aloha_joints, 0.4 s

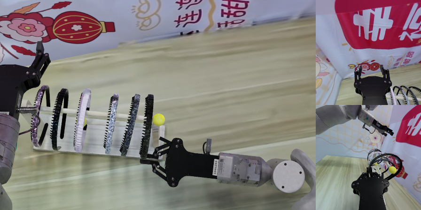R joints 7 20 -27 -77 16 -32 51, 399 28 155, 28 96 9, 91 -29 29, 4. L joints -12 12 1 -117 -15 51 -3, 566 207 332, 96 -17 -24, -18 -98 0, 71. Camera 173 48 1026, 35 -7 -93, -18 -98 0
[-0.203, 0.210, 0.015, -2.044, -0.263, 0.896, -0.054, 1.00, 0.115, 0.351, -0.465, -1.343, 0.279, -0.553, 0.887, 0.05]

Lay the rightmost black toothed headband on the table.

[-0.203, 0.210, 0.015, -2.044, -0.263, 0.896, -0.054, 1.00, 0.086, 0.435, -0.423, -1.532, 0.330, -0.434, 0.887, 0.00]
